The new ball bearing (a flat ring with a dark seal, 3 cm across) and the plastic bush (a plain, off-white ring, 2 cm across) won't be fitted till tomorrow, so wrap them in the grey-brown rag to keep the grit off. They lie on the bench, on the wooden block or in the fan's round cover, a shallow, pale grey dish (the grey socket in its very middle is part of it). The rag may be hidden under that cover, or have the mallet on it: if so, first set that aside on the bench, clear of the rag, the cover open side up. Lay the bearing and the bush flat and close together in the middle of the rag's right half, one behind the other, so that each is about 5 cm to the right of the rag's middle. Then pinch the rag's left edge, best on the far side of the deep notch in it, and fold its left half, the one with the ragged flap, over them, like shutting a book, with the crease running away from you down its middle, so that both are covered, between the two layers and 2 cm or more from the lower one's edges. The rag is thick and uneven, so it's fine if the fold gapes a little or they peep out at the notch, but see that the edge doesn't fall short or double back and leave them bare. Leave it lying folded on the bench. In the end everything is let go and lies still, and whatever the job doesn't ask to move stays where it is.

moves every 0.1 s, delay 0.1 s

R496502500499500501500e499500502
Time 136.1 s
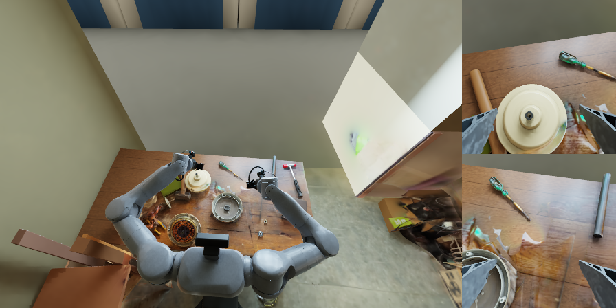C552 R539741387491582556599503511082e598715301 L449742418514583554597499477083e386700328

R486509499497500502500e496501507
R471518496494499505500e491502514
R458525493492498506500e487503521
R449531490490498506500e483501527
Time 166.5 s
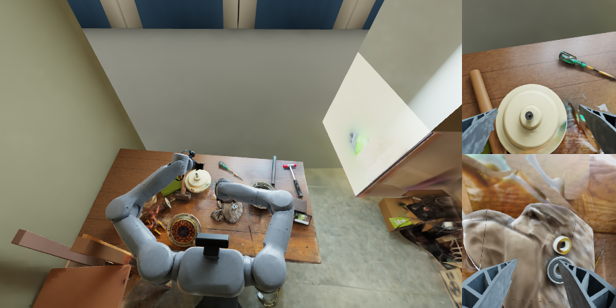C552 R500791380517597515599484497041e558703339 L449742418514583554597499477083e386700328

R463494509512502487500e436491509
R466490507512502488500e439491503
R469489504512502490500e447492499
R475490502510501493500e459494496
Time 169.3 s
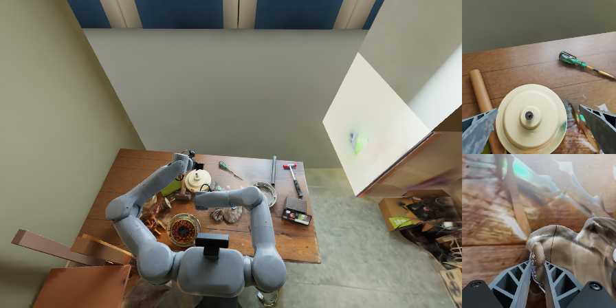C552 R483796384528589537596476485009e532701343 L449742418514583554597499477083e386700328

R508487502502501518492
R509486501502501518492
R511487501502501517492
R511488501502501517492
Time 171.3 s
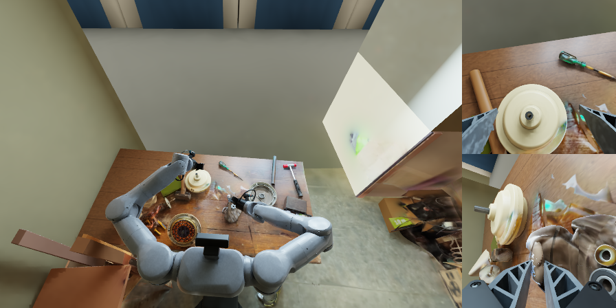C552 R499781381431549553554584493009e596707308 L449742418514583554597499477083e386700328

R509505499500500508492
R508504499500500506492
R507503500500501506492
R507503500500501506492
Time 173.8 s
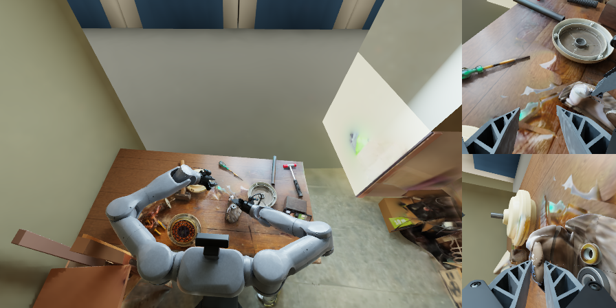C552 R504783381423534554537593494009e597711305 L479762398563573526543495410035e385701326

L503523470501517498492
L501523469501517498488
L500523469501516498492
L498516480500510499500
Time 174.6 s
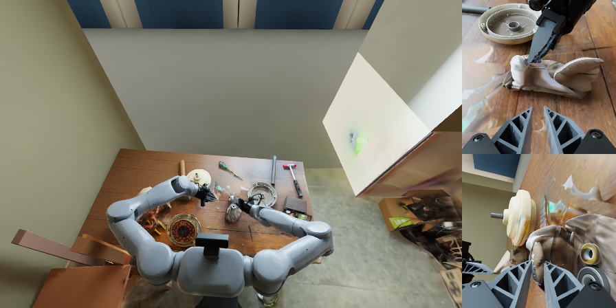C552 R504783381423534554537593494009e597711305 L480777376573568499501497400011e383705324

L495520472501515498495
L495517479500510499500
L504517482500507499496
L512520478500509498500
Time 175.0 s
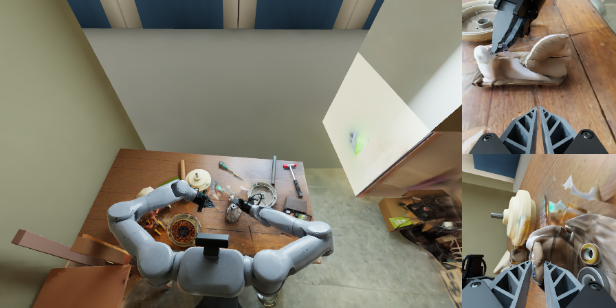C552 R504783381423534554537593494009e597711305 L478783367574567488485500401002e383706324

L509516483499506499500
L514510492
L521508497
L523508494
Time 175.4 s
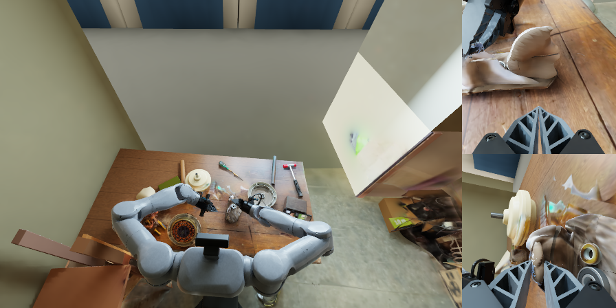C552 R504783381423534554537593494009e597711305 L483789363573566484479500402000e385709326

L519506494
L511503496
L510490497
L512479498
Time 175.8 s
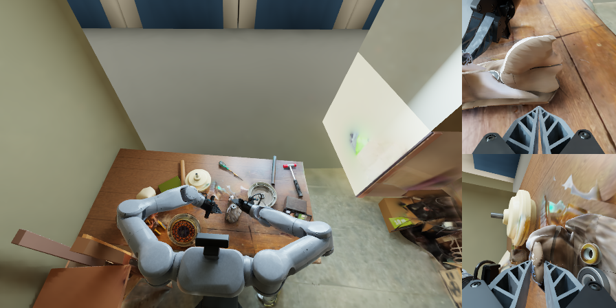C552 R504783381423534554537593494009e597711305 L489790361573566483478499402000e388711328

L510482500
L503493501
hold
hold
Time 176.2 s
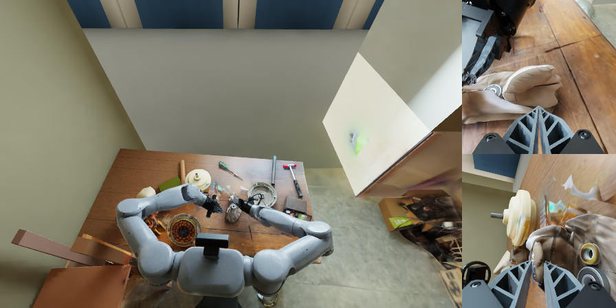C552 R504783381423534554537593494009e597711305 L492785360573566483478499402000e388709329

R503502500 L504497500
R506503500 L508494500
R508504499 L512493499
R509504499 L513494499
R508505499 L514496498
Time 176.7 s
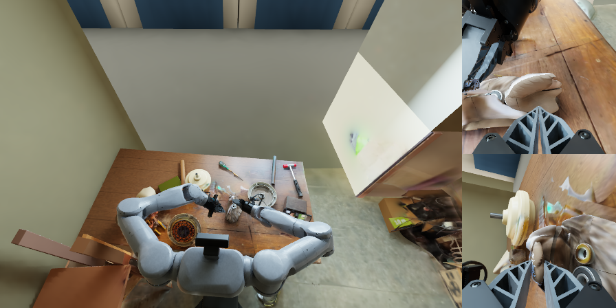C552 R506784380423534553537593494009e597711305 L494784360573566483479499402000e389709330

R507506500 L514497498
R506506499 L513498498
R506505499 L513500498
R504503499500501500516 L510501498
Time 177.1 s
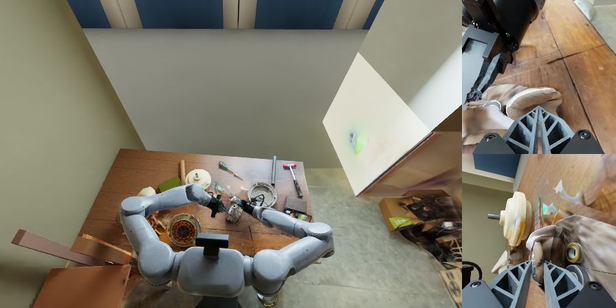C552 R508786380423534553537593494009e597711304 L499783359573566483478499402000e392709332

R502502500500501500516 L507501498
R508498499500500500512 L509502499
R516494498 L513502499
R520492499 L515503497
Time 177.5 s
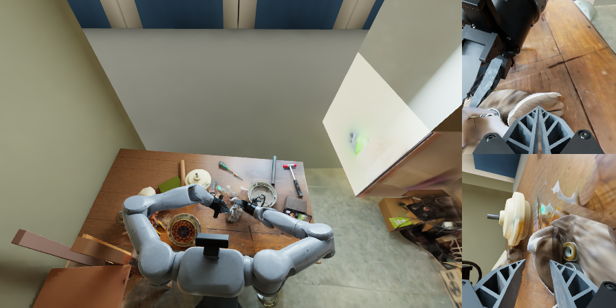C552 R510786379423534553537593494024e598711302 L503783359573566483478500402000e394710333

R520490499 L515503498
R518488499500501498500 L515504497
R517486499500501497500 L514505498
R513484499499500491521 L510500498
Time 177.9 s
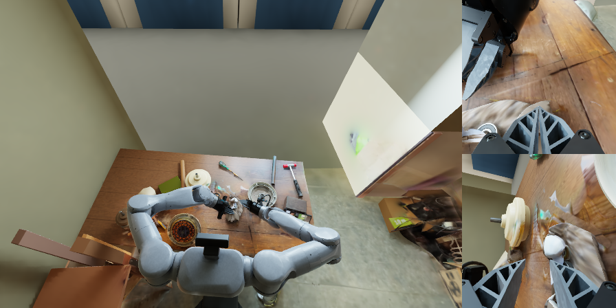C552 R518782378423536553538592494024e601708297 L508785358573566483478500402000e397712335

R511485501499500487521 L506495499
R506482503501500491511 L504494500
R506482502500500489516 L497487501
R506481500499500485516 L491479501
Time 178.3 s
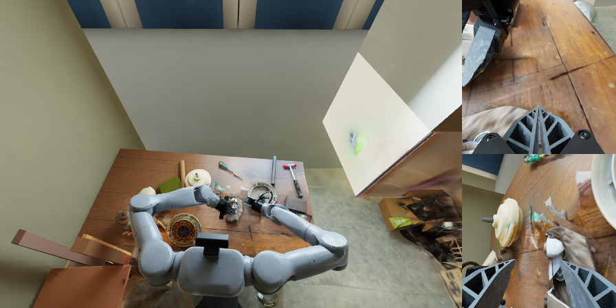C552 R522778378430549552553584491048e604703291 L510783357573566483478499402000e398711336

R502482502501500492508 L492485503
R499490502 L498494502
hold
hold
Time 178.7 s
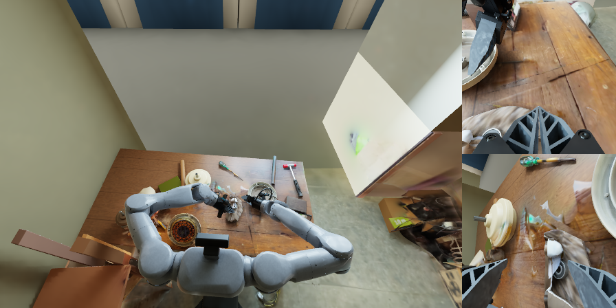C552 R523773378435556552561579491060e604701288 L508779358573566483478499402000e395709335

hold
L485496501500500500516
L471493503500500500516
L477496505501499501511
L477496504501499500520
L470494503500500500519
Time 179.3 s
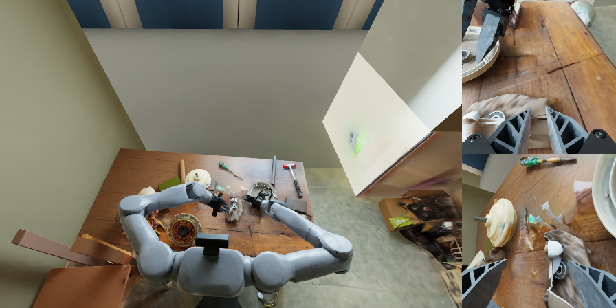C552 R523773378435556552561579491060e604701288 L500776359573566483478500402019e391707331

L473496505500499501510
L476489505501500500517
L473482503500500500516
L477472506500499500509
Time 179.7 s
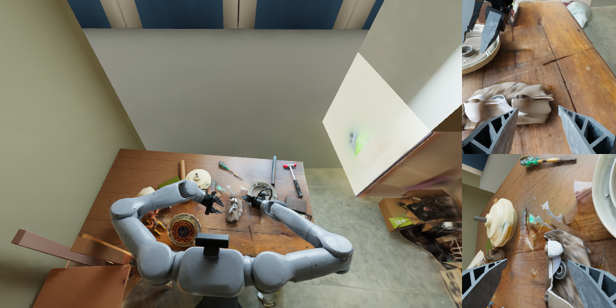C552 R523773378435556552561579491060e604701288 L489773360573566483477499403044e385704326

L486465504
L494478503
L498493502
hold
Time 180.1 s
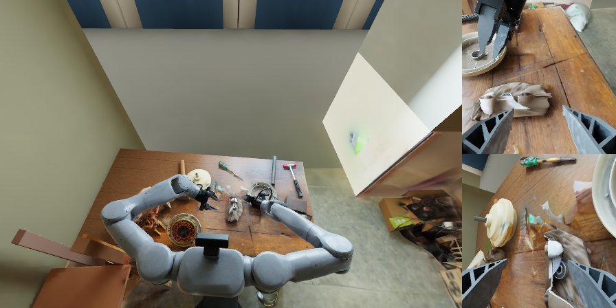C552 R523773378435556552561579491060e604701288 L484763362573566483478499402049e381700322

hold
hold
hold
hold
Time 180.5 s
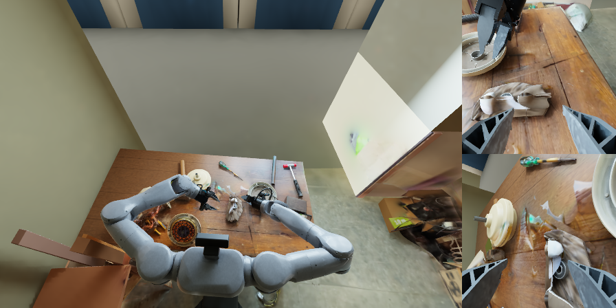C552 R523773378435556552561579491060e604701288 L484763362573566483478499402049e381700322

hold
hold
hold
hold
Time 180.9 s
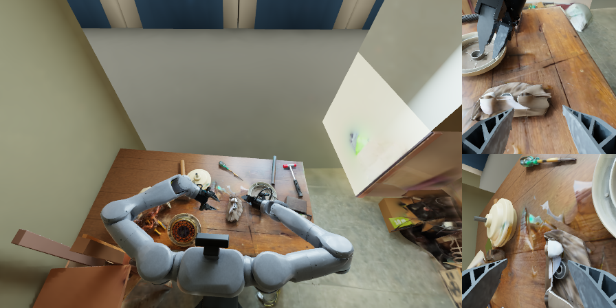C552 R523773378435556552561579491060e604701288 L484763361573566483478499402049e381700322

hold
hold
hold
hold
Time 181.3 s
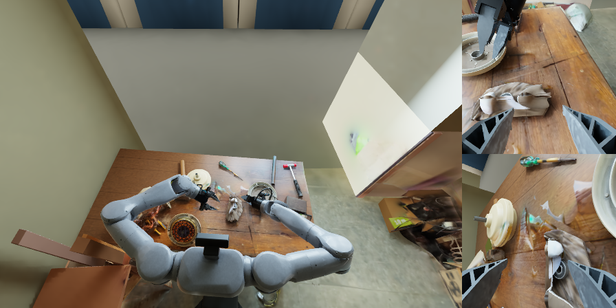C552 R523773378435556552561579491060e604701288 L484763361573566483478499402049e381700322

done
